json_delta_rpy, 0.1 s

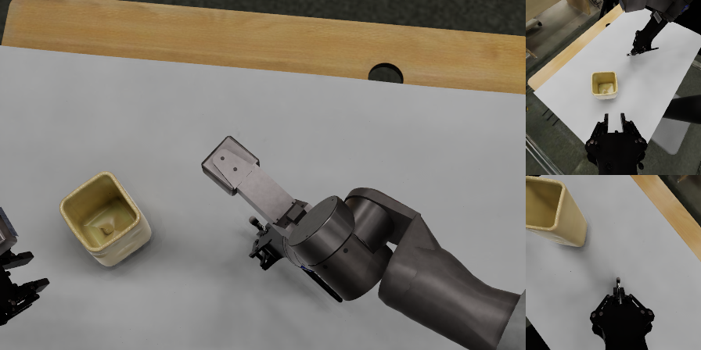R 377 -6 51, 22 30 -93, 80 -61 0, 6. L 283 256 141, 39 -47 -79, -77 -64 0, 28. Camera 149 -23 1087, 28 3 -96, 11 -99 0

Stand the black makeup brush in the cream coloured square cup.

{"right": {"position": {"x": -0.3, "y": -0.1, "z": -0.4}, "grip": 0.00}, "left": {"grip": 0.42}}
